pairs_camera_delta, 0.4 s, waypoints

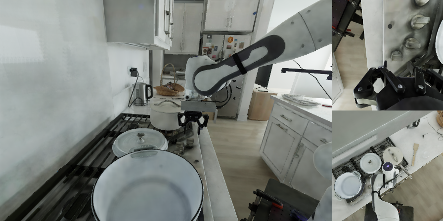R 122 107 705, -1 94 34, -99 -5 10, 61. Camera 426, 3 -94 -35

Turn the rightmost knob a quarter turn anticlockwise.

position x=-2 y=+36 z=+17 rotation rx=+1.0 ry=+0.9 rz=+1.3 grip=+1
